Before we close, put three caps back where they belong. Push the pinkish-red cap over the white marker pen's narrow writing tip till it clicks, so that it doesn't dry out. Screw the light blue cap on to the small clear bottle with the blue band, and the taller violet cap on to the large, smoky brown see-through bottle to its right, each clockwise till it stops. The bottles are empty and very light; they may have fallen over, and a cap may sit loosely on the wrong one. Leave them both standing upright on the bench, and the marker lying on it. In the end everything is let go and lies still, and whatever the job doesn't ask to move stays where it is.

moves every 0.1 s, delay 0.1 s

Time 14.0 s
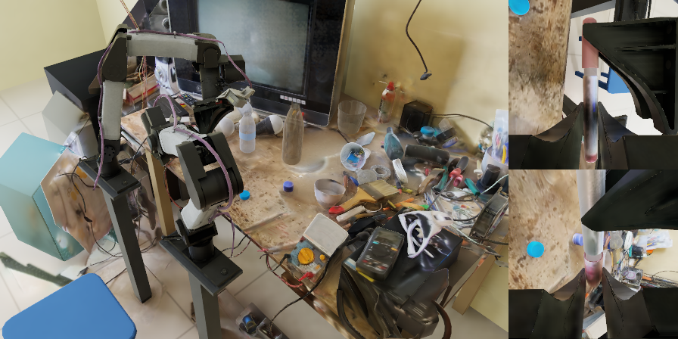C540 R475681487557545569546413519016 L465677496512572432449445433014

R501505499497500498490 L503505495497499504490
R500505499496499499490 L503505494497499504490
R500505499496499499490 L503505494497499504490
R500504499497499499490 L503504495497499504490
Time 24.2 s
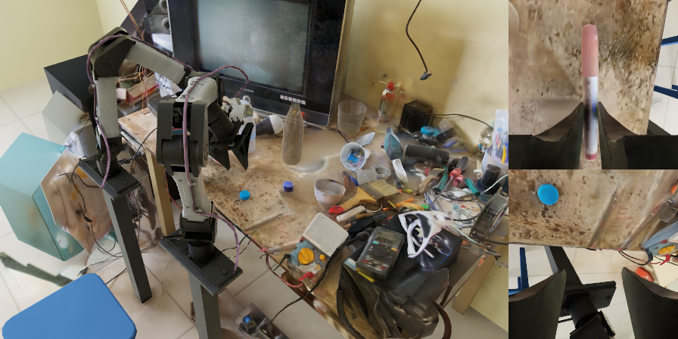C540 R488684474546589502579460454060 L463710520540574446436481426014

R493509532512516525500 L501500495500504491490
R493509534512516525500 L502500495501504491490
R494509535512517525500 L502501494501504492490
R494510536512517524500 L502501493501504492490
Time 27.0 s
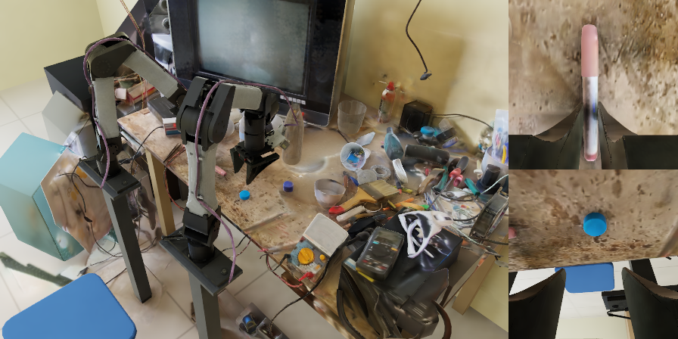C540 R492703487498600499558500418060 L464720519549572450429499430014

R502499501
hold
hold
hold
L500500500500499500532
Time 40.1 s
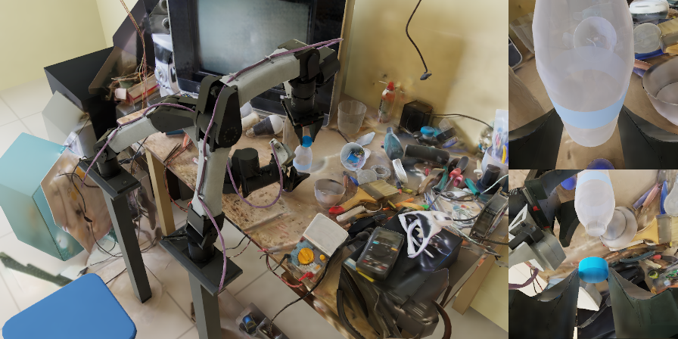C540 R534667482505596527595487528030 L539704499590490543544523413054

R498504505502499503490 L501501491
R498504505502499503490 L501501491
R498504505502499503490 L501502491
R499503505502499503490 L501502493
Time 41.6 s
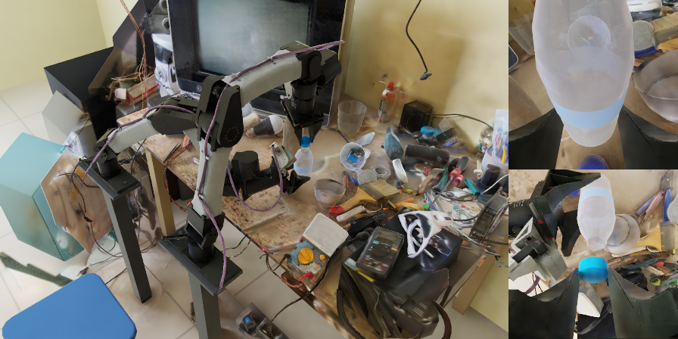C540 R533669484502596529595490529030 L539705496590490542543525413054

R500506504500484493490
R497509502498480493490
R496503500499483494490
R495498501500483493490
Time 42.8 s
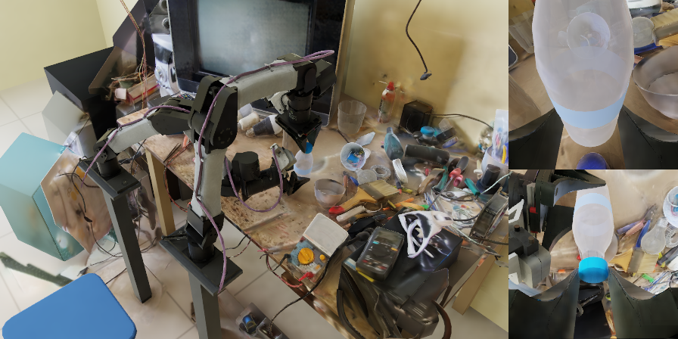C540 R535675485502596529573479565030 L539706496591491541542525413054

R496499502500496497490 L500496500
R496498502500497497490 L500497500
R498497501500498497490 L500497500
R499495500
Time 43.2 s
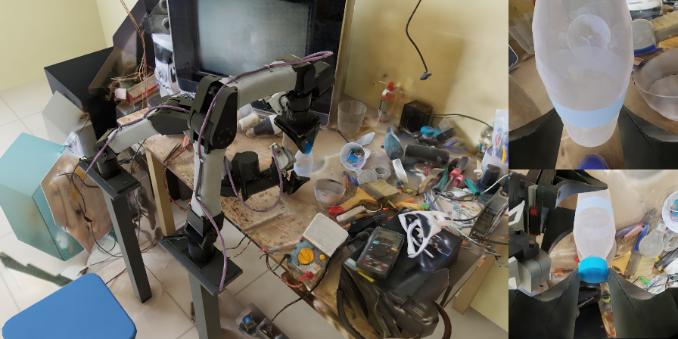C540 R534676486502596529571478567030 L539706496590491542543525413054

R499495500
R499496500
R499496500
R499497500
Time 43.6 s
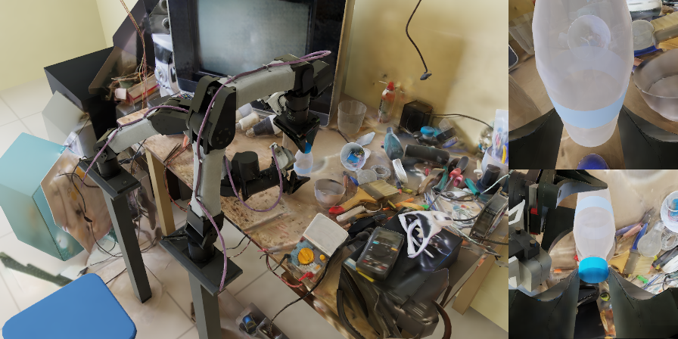C540 R534675486503596529570477568030 L539706496590490542543525413054

hold
hold
R499502500
R499502500
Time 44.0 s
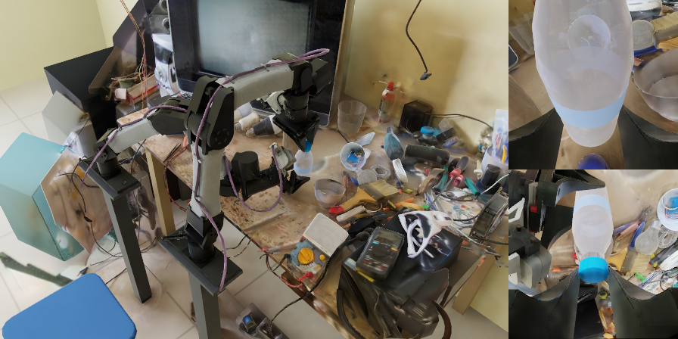C540 R534674486505595529569476568030 L539706496591490541542525413054

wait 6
R500505502500500501504
R500509504
R501510504
R500511505 L500497500
R500507506501522509500 L501497499
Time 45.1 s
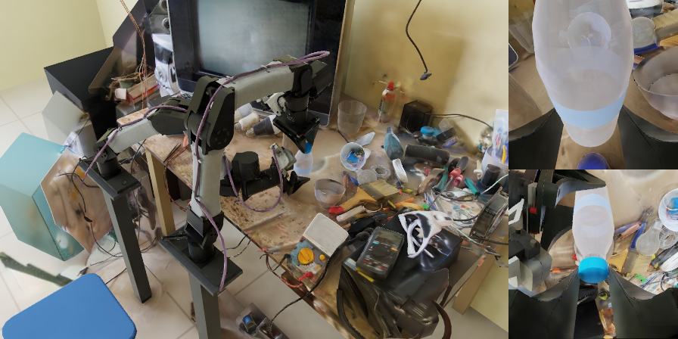C540 R534676486505596529569476568030 L539706497590491542543525413054

R499505506502545516500 L501497499
R501504507504563522500 L501498499
R501503507504573525500 L501498499
R502503506504577527500 L501498498
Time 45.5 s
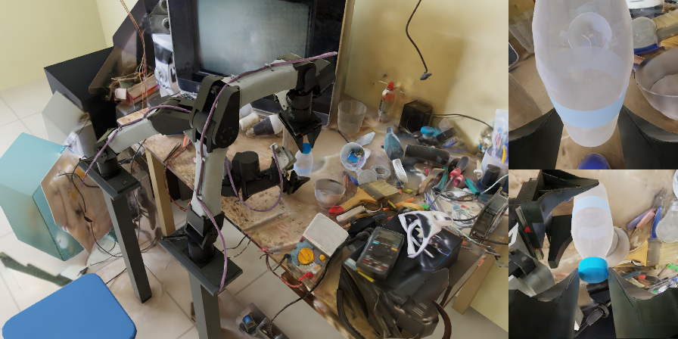C540 R534676487505596529592484536030 L539706497590491542543525413054

R502503504505580528500 L501498497
R502504504506581528500 L501498497
R502502503507582528500 L501498497
R502501502507582529500 L500499498
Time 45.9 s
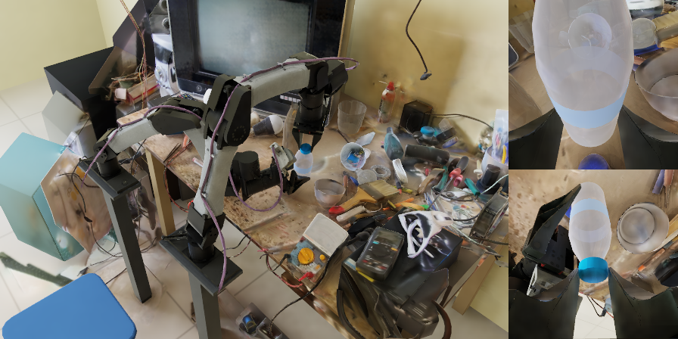C540 R535677487505596528592506462030 L539706497590491542543524413054

R502501502507582529500
R502501503506581529500
R501502503506581529500
R501504502506582530500
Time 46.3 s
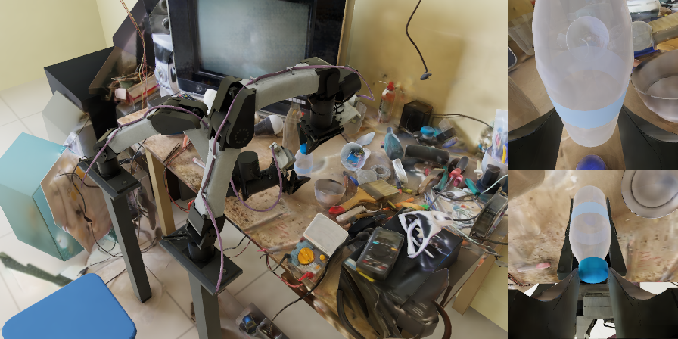C540 R536677486505595529535526410030 L539705496591490541542524413054

R500503501506583530500
R499501501506583529500
R499501500505583528500
R499500500505584529500 L500499502
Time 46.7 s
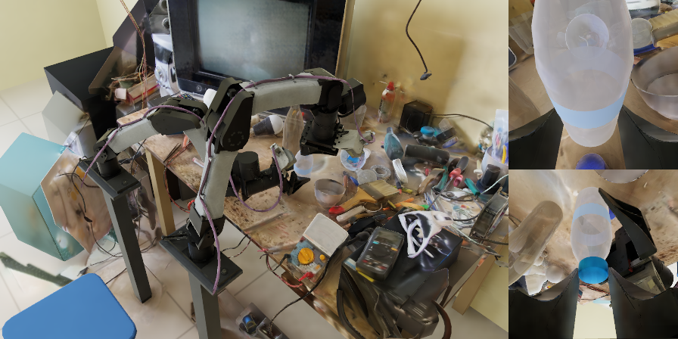C540 R536678485505595530457529415031 L539706496591491541542525413054

R499500500506586530500 L500499502
R499499501505564523500
R499498501503542516500 L499499502
R501499501502524510500 L499500503
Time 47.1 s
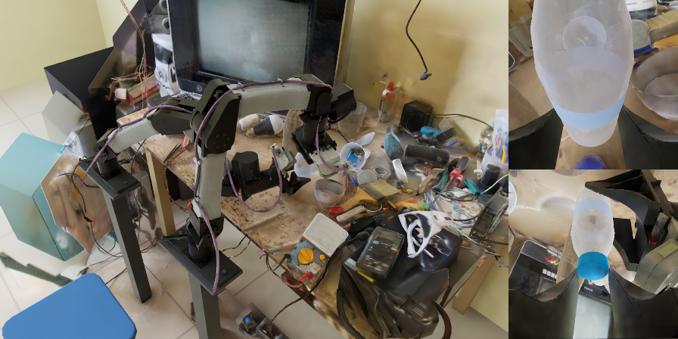C540 R534677485505595531409517463030 L539706495591491539540526412054

R502500499500515506500 L499500503
R502500498500510504500 L499500503
R502500498499508503500 L499500503
R502500497499506502500 L499500503
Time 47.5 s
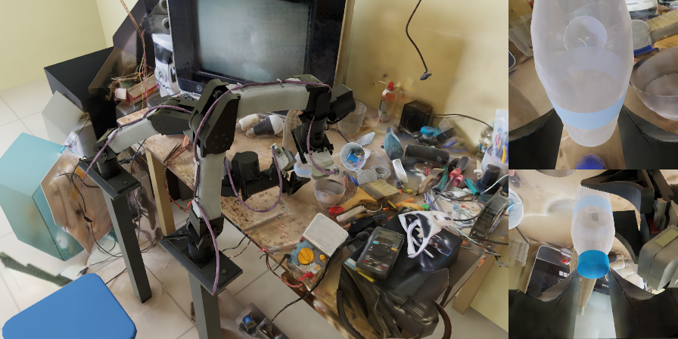C540 R534677486504595532404512475030 L539706495591491540541526412054

R502501497499505501500 L499500502
R502501497499504501500 L499500502
R502501497499503500500 L500500502
R502500497
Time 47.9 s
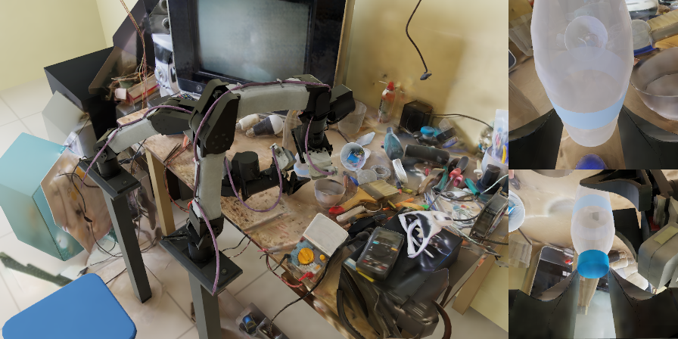C540 R534677486503595532403510479029 L539706496591491540541526412054

R501500498
R501500498
R501500498
R501500498
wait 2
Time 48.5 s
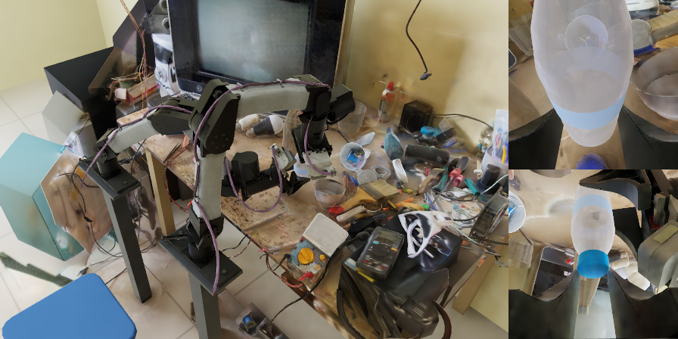C540 R534677486503595532403510480029 L539706496591491540541526413054

hold
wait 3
R500498498499500500490
R500495497
R501495498
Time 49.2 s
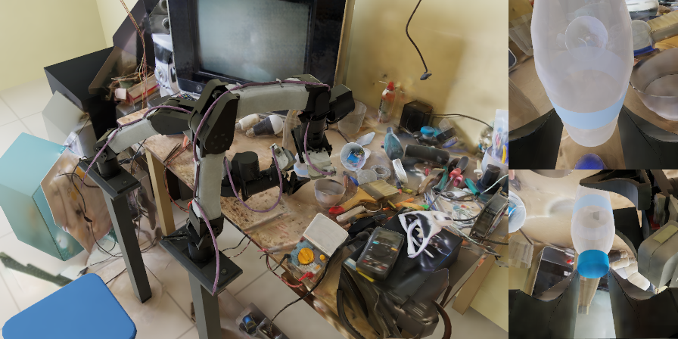C540 R534677486503595532403510480029 L539705495591491541542525413054

R502495499
R502495500
R502495500
R502495500
R502495500
R502495500
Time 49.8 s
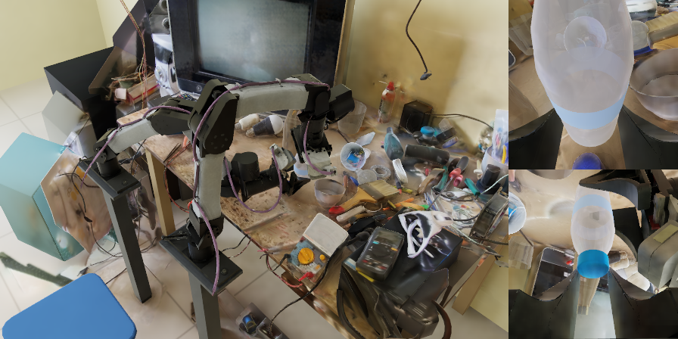C540 R534677485504595531403510480029 L539705495591490540542524412054

R502496501 L499502502
R501497501 L499503502
R501499501 L499504502
L498505502
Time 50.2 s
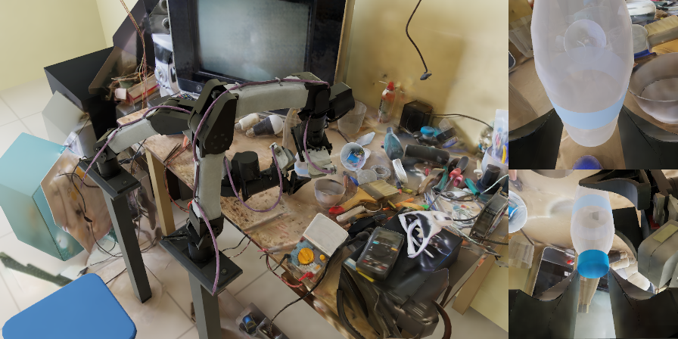C540 R534676485504595531403511480029 L539704494591490540542524412054

L498505502
L499505502
L499504502
L499504502
L499504502
L499504502
L499502501
R501500500 L500500500500500500490
L500500500500500500535
R500500500500500500490 L500500500500500500535
L486502494500500500529
R497503501 L473504483
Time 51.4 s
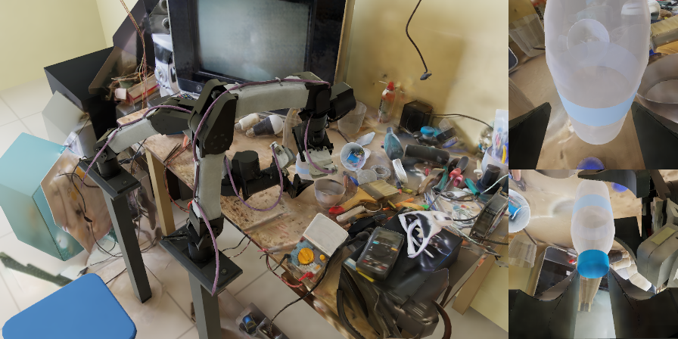C540 R535675485505595531403511480029 L539704496590490542543524413086

R497503501 L468503477
R493490499 L465494479500505500500
R489476496499500500490 L462488485499508500500
R491469497 L467485491498509500500
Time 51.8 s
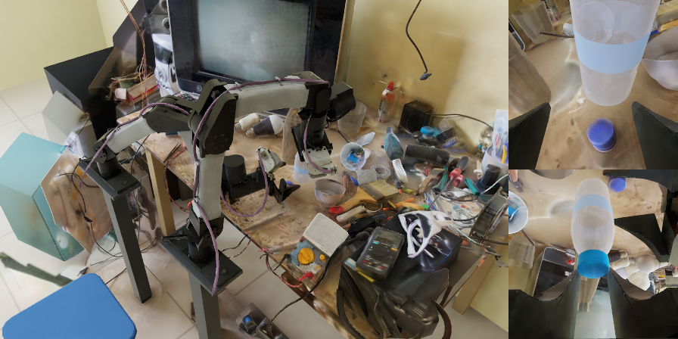C540 R534674484503595530402509480029 L527708495590492542543525413087

R493472493500500496490 L475488502495513500500
R492479487498500496490 L480492510493517500500
R491482485497500496490 L485495515492518500500
R493488479495500497490 L491494520491520499500
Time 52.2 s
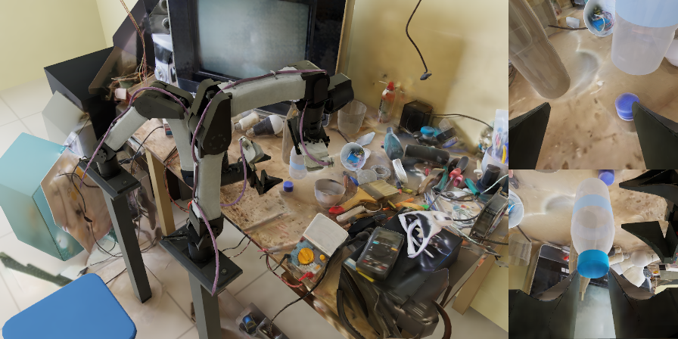C540 R531668482501596528402507480029 L516705501593496536536523410087

R494494473493500497490 L494493517491522499500
R494499471492500498490 L496492516491524499500
R495505469490500498490 L498491515491525498500
R495511466489500499490 L499491514491526498500
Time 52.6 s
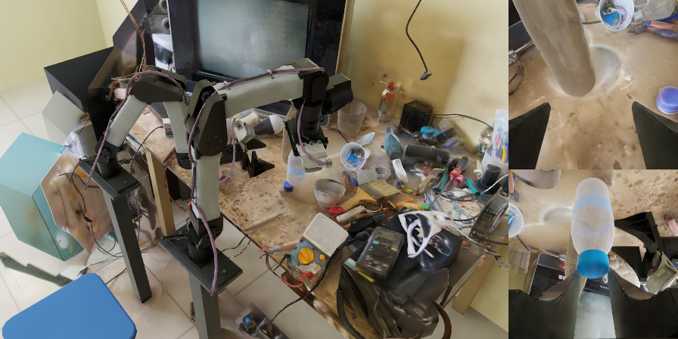C540 R529667475501598522402506480029 L512704516597499526525515404087

R494516465488500501490 L498493512491526499500
R494522465487499502490 L501492511491526499500
R494524468488499502490 L503493506492525500500
R494523471489499501490 L505493502492524499500
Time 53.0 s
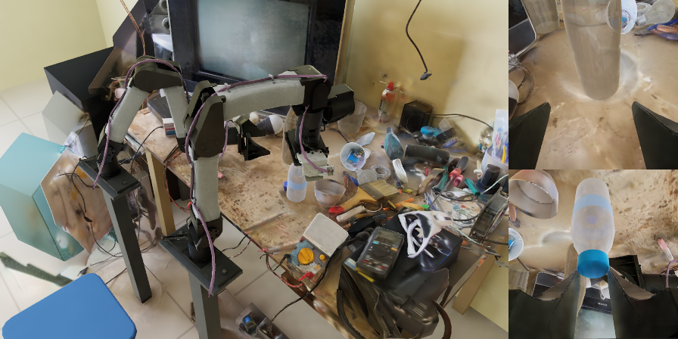C540 R528672466499599511402501480029 L511703530599501511511506401087

R495518477491499500490 L508488497494521497500
R497516484494499499490 L514487490496517497500
R497515489496499498490 L516492485498514498500
R497515492497500499490 L518493484499511498500
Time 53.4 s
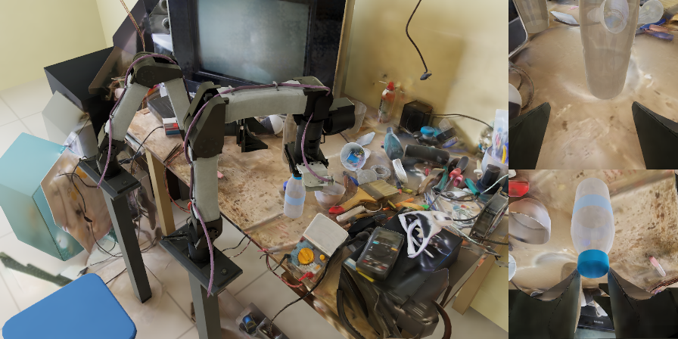C540 R528678460496600503402497479029 L511702534600501499499500400087

R496513493 L516495487500508499500
R496511494 L514500488499506500500
R496510494 L513502489499506500500
R497509494 L514502489499506500500
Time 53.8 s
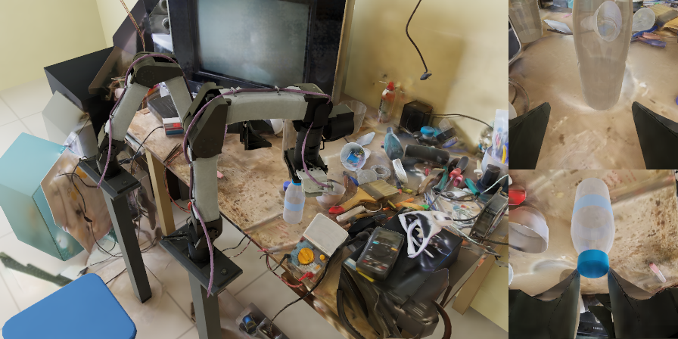C540 R527682460496600502402497478029 L514699534600499495495500400087

R497510494 L514505488499506501500
R497508494 L512507488499506501500
R496505494 L509509487499505501500
R497502494 L508511487499505502500
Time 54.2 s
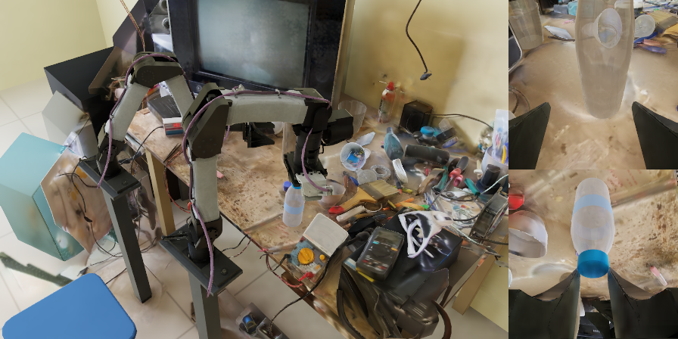C540 R527685459496600502402497478029 L516698534600498495495500400087

R497501495 L507510487499505502500
R497501495 L507510488500505502500
R497501495 L507509488500505501500
R498501496 L505508490500504501500
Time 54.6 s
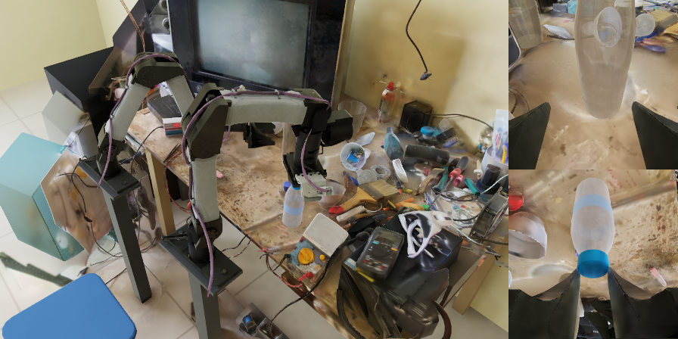C540 R527685459496600502402497478029 L517699534600498494494499400087

R499501497 L503505490500504501500
L503500493
L502499497
hold
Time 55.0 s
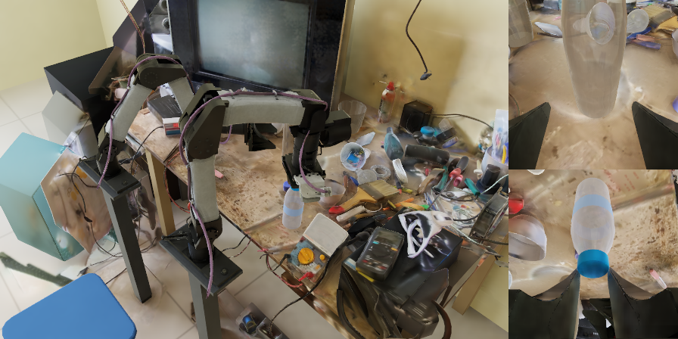C540 R526685458497600501402498479029 L518700532600499491491499400087

hold
hold
R500500501499500500532
R500500501499500500532
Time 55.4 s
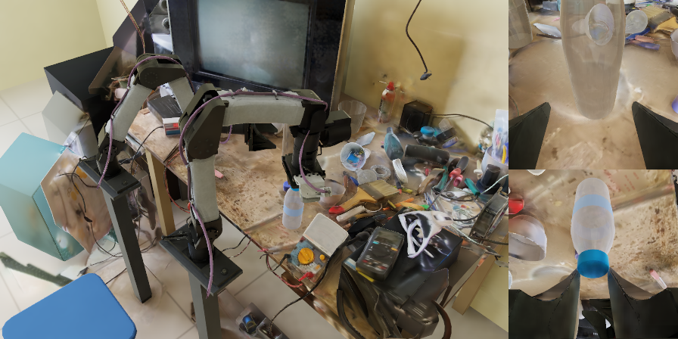C540 R527685458497600501402498479033 L518700531600499490490499400087

R500490501500500500522
R500480501
R502468507500494499500
R505461513501488498500
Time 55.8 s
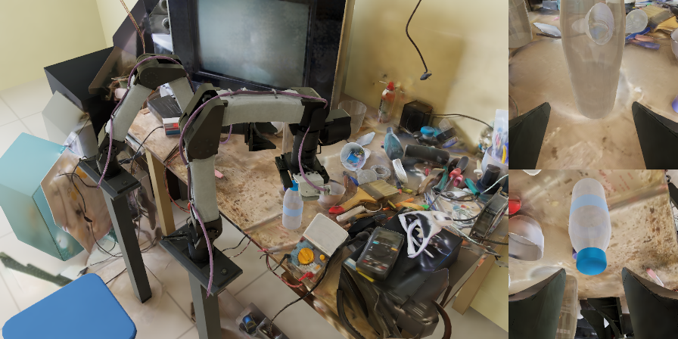C540 R526682457496600500402496479060 L518700531600499490490499400087

R505474518501482498500
R503491523500477500500
R500503524499474502500
R499506524499473502500
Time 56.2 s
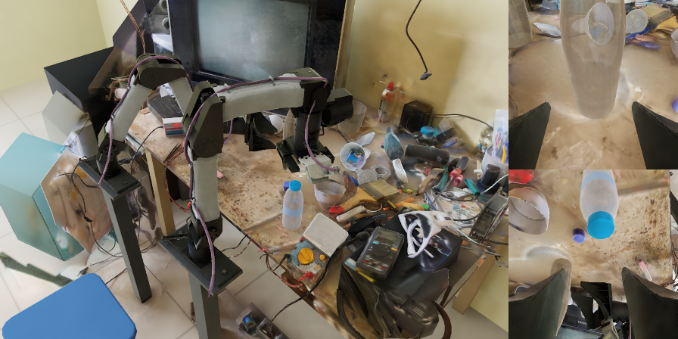C540 R527674462500600501407500464060 L518700531600499490490499400087

R499506523500473502500
R500507524500472501500
R501508525500472501500
R502509526500472500500
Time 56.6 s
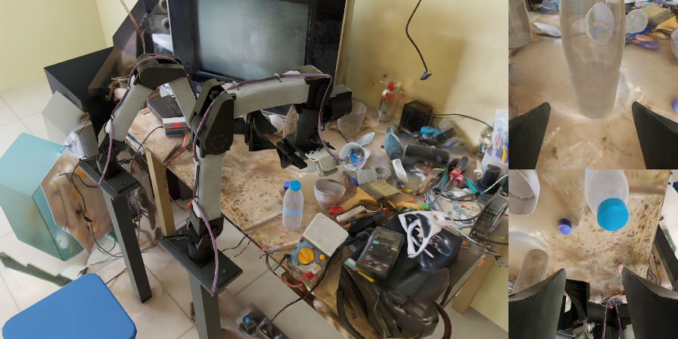C540 R525676467497600500419498441060 L518700531600499490490499400087

R504510526501472500500
R504511526501472500500
R504513526501472500500
R503514526500472501500
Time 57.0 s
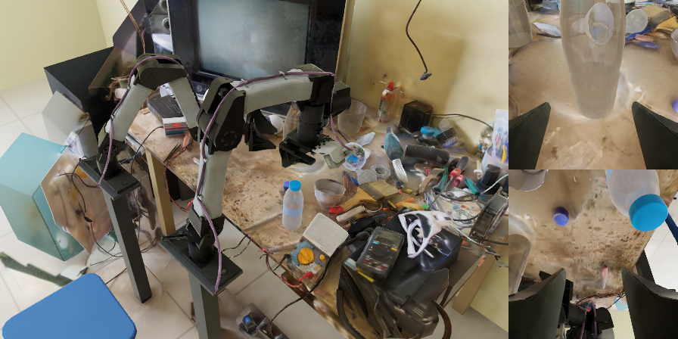C540 R526679474497600500438499422060 L518700531600499490490499400087

R502514526500472501500
R503515526501472500500
R503515525501472500500
R502515524501472500500
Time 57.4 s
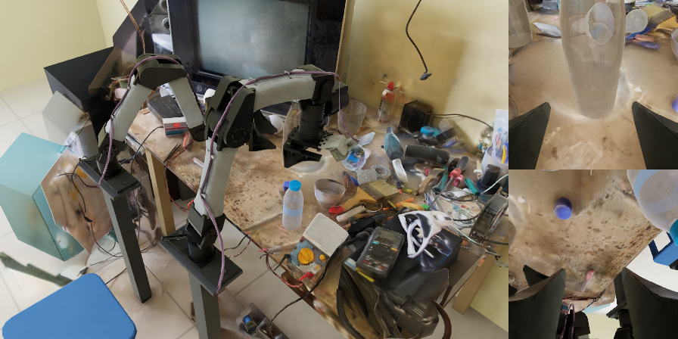C540 R526683480497600500461499408060 L518700531600499490490499400087

R502515525501472500500
R501516525500472500500
R500516525500472500500
R500517524500472500500
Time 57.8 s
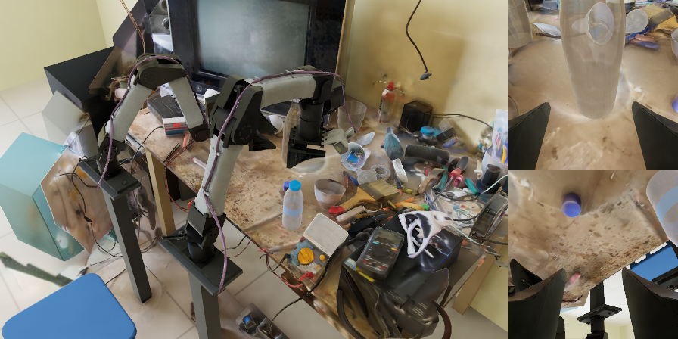C540 R526688486498600500486500401060 L518700531600499490490499400087

R500520523500472499500
R501522522500473499500
R500518517500479500500
R499518512499486501500
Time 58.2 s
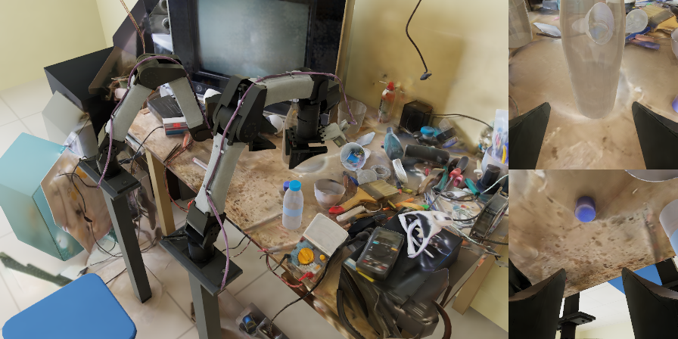C540 R526693491499600501512501401060 L518700531600499490490499400087

R499518509499491501500
R497520508499493501500
R494522506498494503500
R493522504497495504500
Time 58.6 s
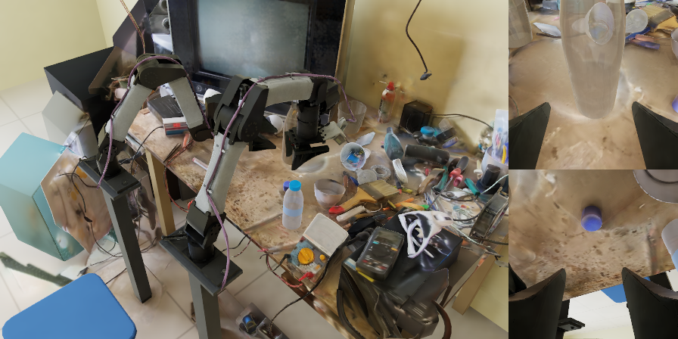C540 R528696493502600503520502402060 L518700531600499490490499400087

R494521505497496503500
R493521505497496503500
R493521505497496503500
R493518504497496504500
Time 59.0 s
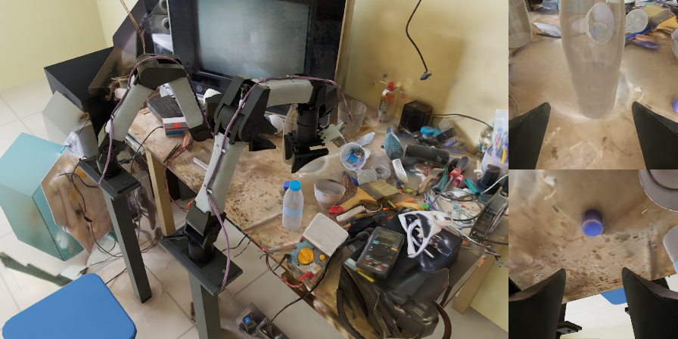C540 R528698494502600503522502403060 L518700531600499490490499400087

R493515503497497504500
R493514503497497503500
R494513504498498503500
R494512504498498503500
